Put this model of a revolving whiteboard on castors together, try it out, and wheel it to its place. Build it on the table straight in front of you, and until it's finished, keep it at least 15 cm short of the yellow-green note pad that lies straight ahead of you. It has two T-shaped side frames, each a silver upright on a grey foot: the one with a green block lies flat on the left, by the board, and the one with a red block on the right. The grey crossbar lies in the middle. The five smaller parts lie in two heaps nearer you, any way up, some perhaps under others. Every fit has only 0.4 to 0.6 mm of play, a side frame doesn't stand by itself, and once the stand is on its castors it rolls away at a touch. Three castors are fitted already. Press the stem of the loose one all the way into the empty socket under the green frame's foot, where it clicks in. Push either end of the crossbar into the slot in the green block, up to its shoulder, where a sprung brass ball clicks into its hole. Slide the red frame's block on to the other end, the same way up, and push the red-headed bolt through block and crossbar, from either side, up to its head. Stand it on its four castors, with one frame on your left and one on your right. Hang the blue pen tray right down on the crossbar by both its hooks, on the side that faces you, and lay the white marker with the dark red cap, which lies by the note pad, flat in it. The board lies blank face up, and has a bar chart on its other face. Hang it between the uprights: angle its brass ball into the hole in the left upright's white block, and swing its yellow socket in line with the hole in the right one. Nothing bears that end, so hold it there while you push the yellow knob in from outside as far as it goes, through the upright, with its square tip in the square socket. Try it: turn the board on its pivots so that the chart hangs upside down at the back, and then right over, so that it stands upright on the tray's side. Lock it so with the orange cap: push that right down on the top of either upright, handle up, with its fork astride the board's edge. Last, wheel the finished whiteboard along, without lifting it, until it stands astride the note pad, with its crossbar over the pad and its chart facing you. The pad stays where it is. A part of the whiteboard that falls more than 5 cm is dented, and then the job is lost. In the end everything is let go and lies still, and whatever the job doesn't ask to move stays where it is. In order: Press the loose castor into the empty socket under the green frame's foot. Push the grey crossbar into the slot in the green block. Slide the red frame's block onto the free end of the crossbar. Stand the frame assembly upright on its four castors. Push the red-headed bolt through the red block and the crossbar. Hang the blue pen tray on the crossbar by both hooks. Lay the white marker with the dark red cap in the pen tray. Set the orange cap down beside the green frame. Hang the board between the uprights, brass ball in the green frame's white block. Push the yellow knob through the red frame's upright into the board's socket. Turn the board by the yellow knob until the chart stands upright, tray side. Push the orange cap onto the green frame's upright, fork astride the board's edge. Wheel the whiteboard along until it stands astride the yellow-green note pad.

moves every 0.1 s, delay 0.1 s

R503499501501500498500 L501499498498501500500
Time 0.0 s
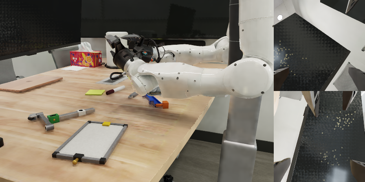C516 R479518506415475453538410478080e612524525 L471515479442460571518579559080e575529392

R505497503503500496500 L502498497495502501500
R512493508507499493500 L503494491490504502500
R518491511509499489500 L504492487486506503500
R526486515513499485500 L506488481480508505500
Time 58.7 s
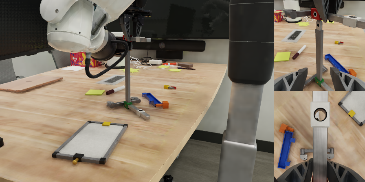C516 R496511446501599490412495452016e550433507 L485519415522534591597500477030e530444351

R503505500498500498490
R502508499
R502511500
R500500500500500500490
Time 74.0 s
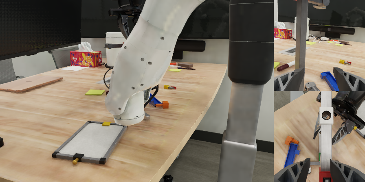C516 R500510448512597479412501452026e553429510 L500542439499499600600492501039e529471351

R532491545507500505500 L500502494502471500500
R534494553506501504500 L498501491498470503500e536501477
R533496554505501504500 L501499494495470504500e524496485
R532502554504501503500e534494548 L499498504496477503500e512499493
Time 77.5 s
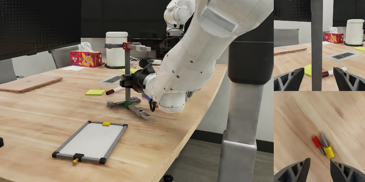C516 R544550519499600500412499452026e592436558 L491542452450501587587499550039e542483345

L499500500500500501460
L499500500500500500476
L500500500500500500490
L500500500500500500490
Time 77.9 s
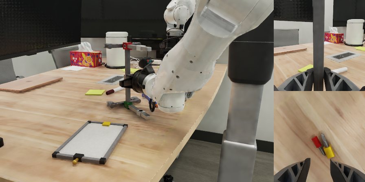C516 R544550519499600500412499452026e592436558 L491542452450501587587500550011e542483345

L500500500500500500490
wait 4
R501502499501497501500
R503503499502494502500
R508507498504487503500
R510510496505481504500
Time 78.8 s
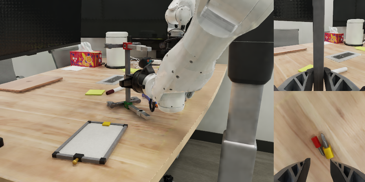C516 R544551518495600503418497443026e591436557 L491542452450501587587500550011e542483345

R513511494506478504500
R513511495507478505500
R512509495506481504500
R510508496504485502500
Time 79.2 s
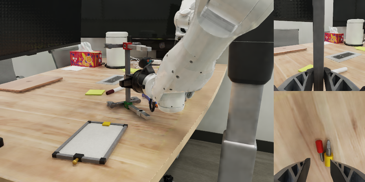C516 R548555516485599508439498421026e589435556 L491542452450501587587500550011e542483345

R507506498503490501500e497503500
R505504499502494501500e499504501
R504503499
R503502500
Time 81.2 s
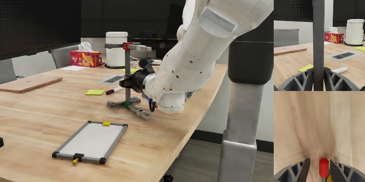C516 R548570517484598511447501415026e579444554 L491542452450501587587500550011e542483345

R498504500
R498502499
R498501499
R497500500
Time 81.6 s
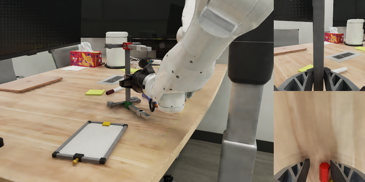C516 R548572517484598511447501415026e578446554 L491542452450501587587500550011e542483345

R497499500
R498499500
hold
hold
R499500500500500500474
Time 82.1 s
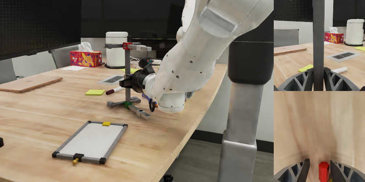C516 R548572517484598511447501415026e578446554 L491542452450501587587500550011e542483345

R499500500500500500474
R500500500500500500488
R500500500500500500488
R500500500500500500488
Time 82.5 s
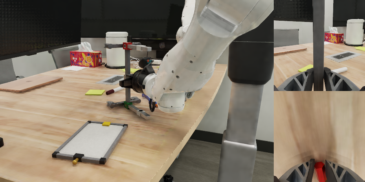C516 R547572517484598511447501415013e578445554 L491542452450501587587500550011e542483345

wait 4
R500496500
R500491500
R500482500
R499474500
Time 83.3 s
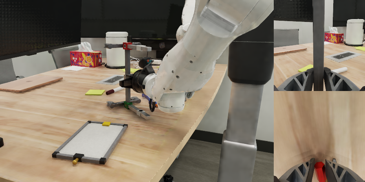C516 R548568517484598511448501415013e579442553 L491542452450501587587500550011e542483345

R491468491502494500490
R485465483503488501490
R477464469505479501490
R472464460507473501490
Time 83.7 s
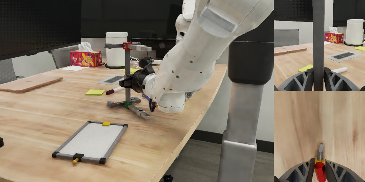C516 R543555510483598512462505407013e578434549 L491542452450501587587500550011e542483345

R469464456508470501490e475479469
R470464456508470501490e479481469
R469465456508471501490
R469465456509472501490
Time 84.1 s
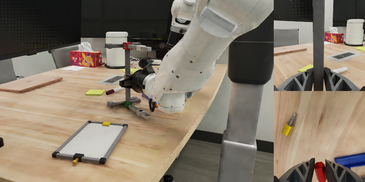C516 R531540491477596513505515401013e570425537 L491542452450501587587500550011e542483345

R468464456508472501490
R469464455508471501490
R468464455506478502490
R468465455504484502490e489494471
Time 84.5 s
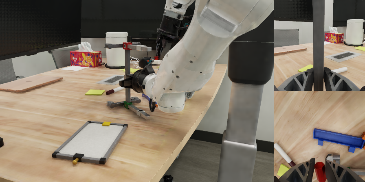C516 R519525472472595513542524412013e565419523 L491542452450501587587500550011e542483345

R471470460502492501490e489498473
R474476465
R479487476
R483494485
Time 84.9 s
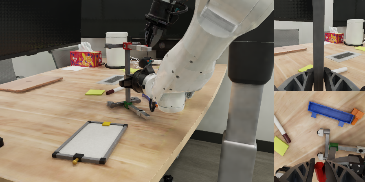C516 R508515458470595512547526416013e562417514 L491542452450501587587500550011e542483345

R491499493
R495500496
R498501498
hold
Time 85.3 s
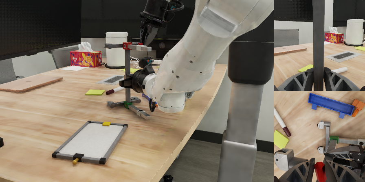C516 R505515457470594513547526416013e560418510 L491542452450501587587500550011e542483345

hold
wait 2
R500500500500502500490
R500500500500504500490
R500500502500508501490
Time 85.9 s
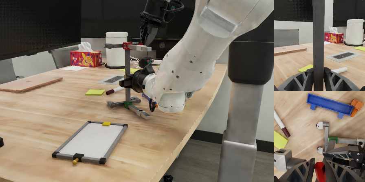C516 R506515456471595513546526415013e560417509 L491542452450501587587500550011e542483345

R501500503500512502490
R500500502501509501490
R500500502501506501490
R499500502500503501490
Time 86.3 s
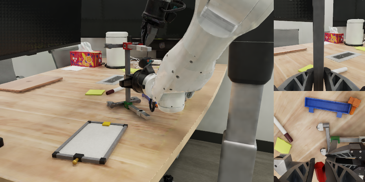C516 R506515456471594516534526410013e560417507 L491542452450501587587500550011e542483345

hold
hold
hold
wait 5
R499500499
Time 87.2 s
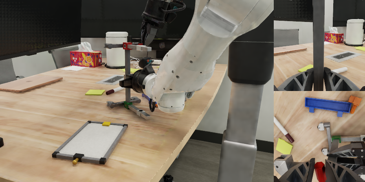C516 R506515457471594517533526409013e560416506 L491542452450501587587500550011e542483345

R497500498
R494500497
R494500496
R496501497
R496501497
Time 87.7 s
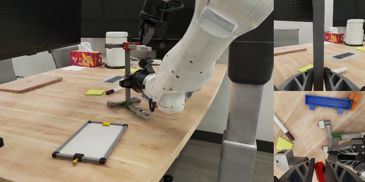C516 R503514456471594517533526409013e559417505 L491542452450501587587500550011e542483345

R495501496
R496501496
R496501496
R494501495
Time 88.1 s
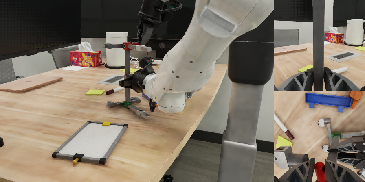C516 R502515455471594517533526409013e559418504 L491542452450501587587500550011e542483345

R496501496
R496501496
R494500495
R496500495
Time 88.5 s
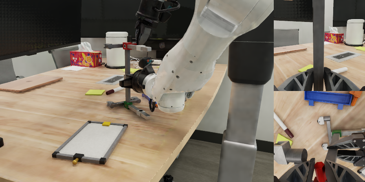C516 R500515454471594517533526409013e558419503 L491542452450501587587500550011e542483345

R496501495
R494501495e494508499
R495500495e495508501
R497500496
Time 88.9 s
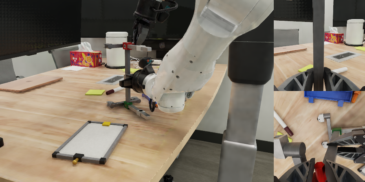C516 R498515453471594517533527409013e557420503 L491542452450501587587500550011e542483345

R497500496
R498500496
R499500497
R499500497
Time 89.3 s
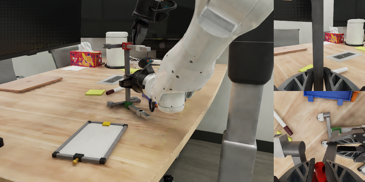C516 R498515453471594517533527409013e556421503 L490542452450501587587500550011e542483345

R499500497
R499500497
hold
hold
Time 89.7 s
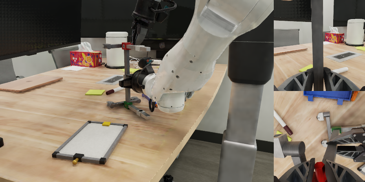C516 R497515453471594517533527409013e556421502 L490542451450501586586500550011e542483345

hold
R500500499500501500514
R500500500500500500506 L500500500
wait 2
R502497500
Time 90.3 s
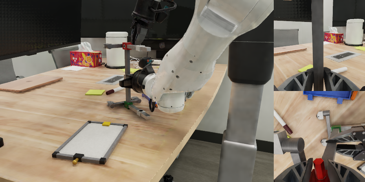C516 R497515452471594517533527409019e556421502 L491542452450501587587500550011e542483345

R503493499
R504484499
R506478500500501500500e507491505
R507482511498508502500e508491513
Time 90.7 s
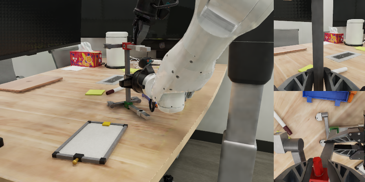C516 R499510451472594517533526409019e558419504 L491542452450501587587500550011e542483345

R509490522496514502500
R510501538494521502500
R509508548493527503500
R511512553493529502500 L500497500
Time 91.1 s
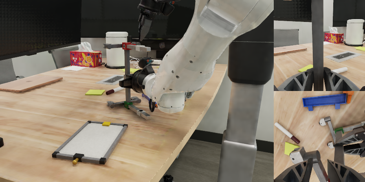C516 R504510464473595517504518402019e562417513 L491542452450500587587500550011e542483345

R511512553492529502500 L500493500
R512512553492529503500e517509545 L499484501e505491494
R513512552492529503500e519513546 L498475504499500501490e504487493
R514515552491529501500 L495479513495503501490
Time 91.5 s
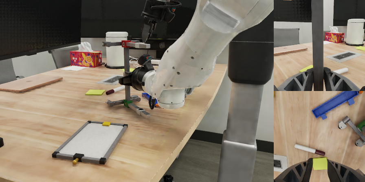C516 R508515484476596517462507408019e569419529 L490538452450502587587501550011e542481344

R513515552491529501500 L492486520491506501490
R513514552491529503500 L486489527489508502490
R513514551491530503500 L483492531487508502490
R514514551491530502500 L484493532486508502490
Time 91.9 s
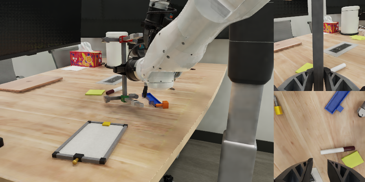C516 R513521505479597514427494432019e579425544 L486537461459520589591509540011e540479345

R513514551491529502500e534524535 L485492531486509503490
R513515551491529502500e536527533 L489490526486509503490
R515516551490530502500 L493489521486509503490
R514516551490531503500 L496489519486509502490
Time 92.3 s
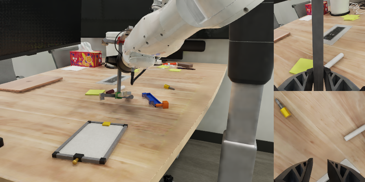C516 R518526525481598510406485468019e592433556 L482538470470542586595518524011e534482350

R513515552491531503500 L498489519486509502490
R514515550492529502500 L498489517486509503490
R513514548492528502500 L498490514486509502490
R511512540493523502500e527522510 L500493511486509502490
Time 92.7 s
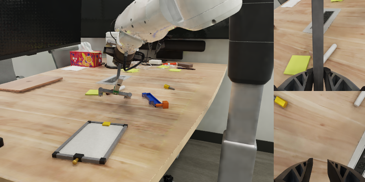C516 R522532545480598507403479511019e604441562 L483537476481561577597522506011e528483356

R510511533494519502500e522520507 L501494509486509502490
R508509521496513501500 L502495507485509502490
R506506514498508500500 L501494507485509502490
R502502507499504500500 L502496505485509502490
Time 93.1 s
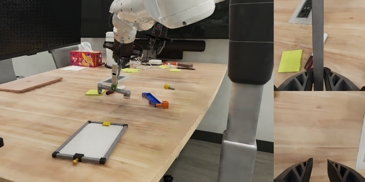C516 R525535554480598505407479530019e611446564 L484537478490577563597522488011e520481365

R501501503 L502499503485509502490
L503501500485508502490
L503502499485508502490
L505504497484509502490
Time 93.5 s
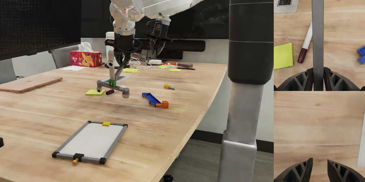C516 R525535555480598505407479532019e611446564 L487539477496590544594518471011e513477375

L506506495484509502490
L510510492484509501490
L513514489484509501490
L516516488484509502490
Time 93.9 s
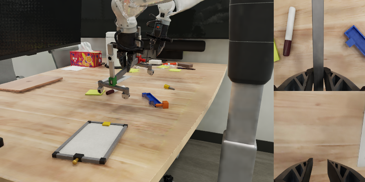C516 R525535555480598505408479532019e611446565 L491544474500598521588510455011e508471384

L517517487484508502490
L515518489487507501490
L511518491490506501490
L505516495494503501490
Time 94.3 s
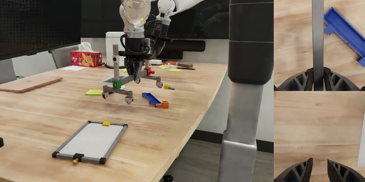C516 R525535555480598505408479532019e611446565 L498551469500600502583501444011e506468391

L502513498
L500509499
L500506500
L499503501
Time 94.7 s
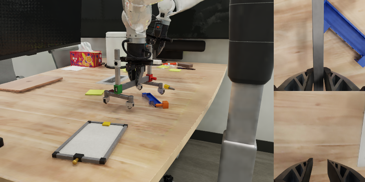C516 R525535555480598505408479532019e611446565 L498555468499600500583500444011e506469393

hold
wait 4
L500501500
L500503500
L500505500
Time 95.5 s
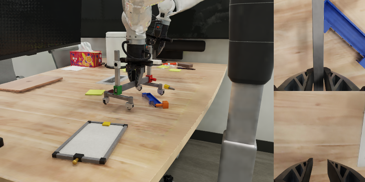C516 R525535555480598505408479532019e611446565 L498556468499600500583501444011e506470394

L499507499499500499490
L499506499
L500505499
L501504499
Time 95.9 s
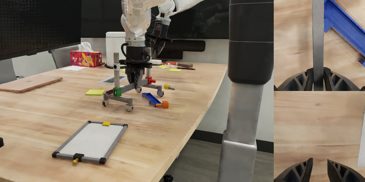C516 R525535555480598505408479532019e611446565 L498558468500600499583500444011e506471394

L501503499
L500502499
L500502499
L501502499
L501502499
L500500500
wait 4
L500500499500500500520
L500500500500500500520
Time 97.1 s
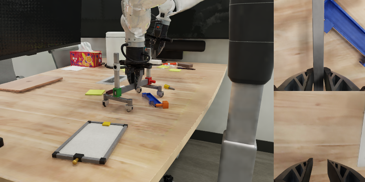C516 R525535555480598505408479532019e611446565 L497558469500600500583500444015e506471394

L500500500500500500515
hold
L500496500
L500492500
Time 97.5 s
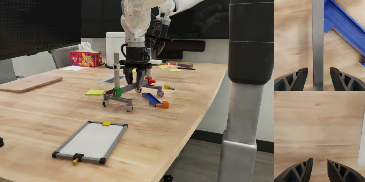C516 R525535555480598505408479532019e611446565 L498558468500600499583500444030e506470394

L501483500
L501475500501499500500
L506468500503493500500
L511464500505486500500
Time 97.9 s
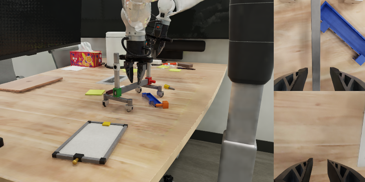C516 R525535555480598505408479532019e611446565 L499549468500600501585500448030e506464393

L520469499507480499500
L520472494507474501500
L526481489508466500500e510444486
L530488486509460500500e510470475
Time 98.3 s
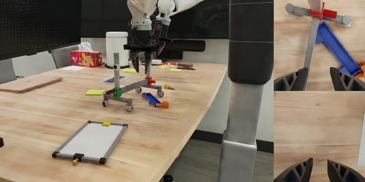C516 R525535555480598505408479532019e611446565 L507541471503599512594502466030e506452389

L534504482509456499500e508490474
L538519480508454498500e505503477
L535534478506458498500e502514486
L531545477503463498500e499524493
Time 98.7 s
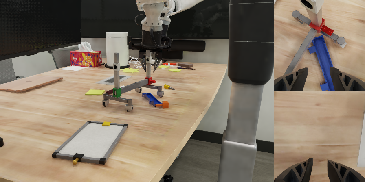C516 R525535555480598505408479532019e611446565 L515544471497596527600502505030e507450385

L523541480499477497500e498523500
L514526490498494497500
L501511501
L500507501
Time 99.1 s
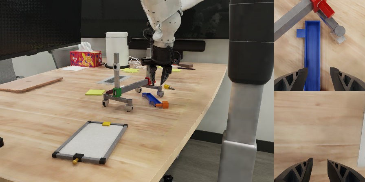C516 R525535555480598505408479532019e611446565 L521555467494596526597499526030e507455385

L500503501
hold
hold
hold
L499506501500500500488
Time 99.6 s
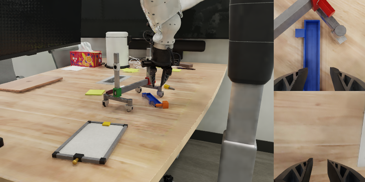C516 R525535555480598505408479532019e611446565 L521556467494597525597499525030e506456386

L499511502500500500488
L500520504500500500494
L499527506
L500525504
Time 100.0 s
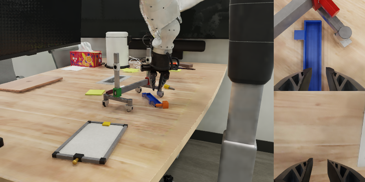C516 R525535555480598505408479532019e611446565 L520563469493596526597500525019e506459389

L501520503
L501514503
L501511502
L500507502
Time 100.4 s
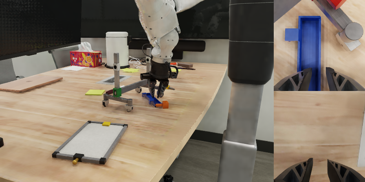C516 R525535555480598505408479532019e611446565 L520570470493596526597500526019e505463392

L500505501
L501503501
L501501500
hold
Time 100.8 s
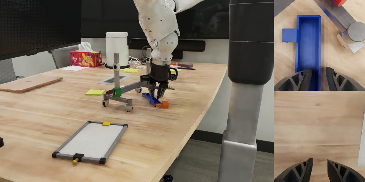C516 R525535555480598505408479532019e611446565 L520571471493596526597500526019e505464393

hold
hold
L500500500499500500481
L500500500499499500481
L499500500500500500494
